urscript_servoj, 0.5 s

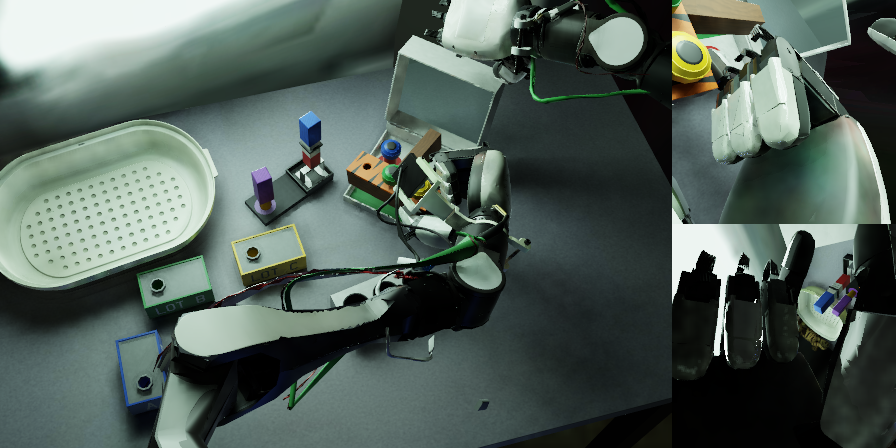R joints -3 -55 80 -133 18 32, 580 -255 195, 6 16 -99, -78 -61 -15, 34, tips 41 103 69, 45 44 74, 24 75 5, 38 73 -10, 51 70 -25. L joints 25 -116 78 95 44 35, 472 -134 91, 39 27 -88, 53 -85 -3, 37, tips 34 -100 76, 37 -37 79, 22 -73 12, 37 -72 -1, 51 -71 -14. Camera -18 164 1008, 46 -17 -87, -35 -94 0
servoj([-0.0597, -0.9666, 1.3977, -2.3210, 0.3178, 0.5665]) # right
rq_move(168) # right
set_thumb([0.041, 0.103, 0.069]) # right
set_index([0.045, 0.044, 0.074]) # right
set_middle([0.024, 0.075, 0.005]) # right
set_ring([0.038, 0.073, -0.010]) # right
set_little([0.051, 0.070, -0.025]) # right
servoj([0.4298, -2.0248, 1.3680, 1.6570, 0.7757, 0.6043]) # left
rq_move(157) # left
set_thumb([0.034, -0.100, 0.076]) # left
set_index([0.037, -0.037, 0.079]) # left
set_middle([0.022, -0.073, 0.012]) # left
set_ring([0.037, -0.072, -0.001]) # left
set_little([0.051, -0.071, -0.014]) # left

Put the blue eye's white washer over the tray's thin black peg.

servoj([0.0335, -1.2353, 1.8332, -2.4203, 0.6000, 0.5675]) # right
rq_move(148) # right
servoj([0.4534, -2.2167, 1.6106, 1.7284, 0.8620, 0.5157]) # left
rq_move(205) # left
